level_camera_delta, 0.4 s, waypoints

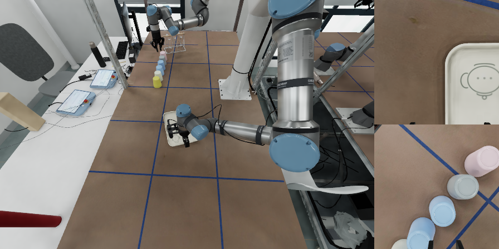R -265 704 1344, 1 100 2, 80 -2 60, 33. L -21 862 476, 0 100 0, -24 0 97, 87. Camera 914, -1 82 58, 100 1 0

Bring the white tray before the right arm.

R526511703500434499500 L500500500500500500501
